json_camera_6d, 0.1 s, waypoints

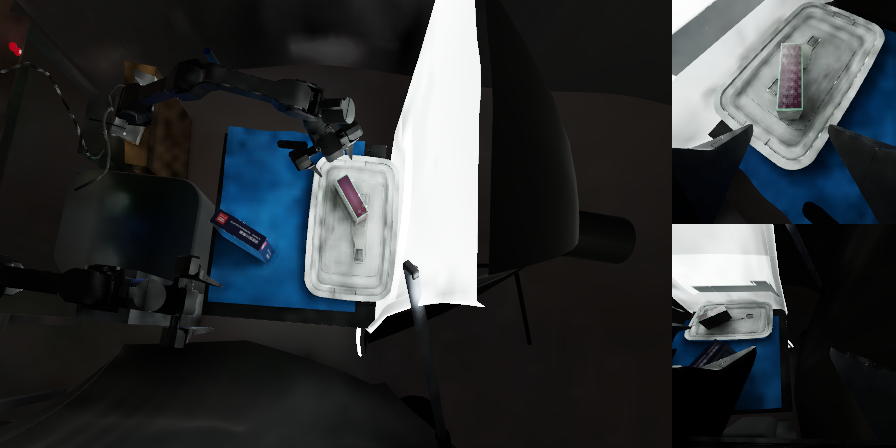R -258 173 1118, 76 24 61, -14 97 -20, 86. L -4 -153 1377, 32 63 70, -86 51 -6, 86. Camera 1408, 0 -20 -98
{"right": {"position": [-0.258, 0.173, 1.118], "rotation": [0.635, -0.070, -0.770, -0.139, 0.969, -0.203], "gripper": 0.086}, "left": {"position": [-0.004, -0.153, 1.377], "rotation": [0.399, 0.583, -0.707, -0.858, 0.510, -0.064], "gripper": 0.086}}

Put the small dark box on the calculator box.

{"right": {"position": [-0.258, 0.173, 1.118], "rotation": [0.633, -0.070, -0.771, -0.140, 0.969, -0.204], "gripper": 0.086}, "left": {"position": [-0.004, -0.154, 1.376], "rotation": [0.399, 0.584, -0.707, -0.856, 0.514, -0.059], "gripper": 0.086}}
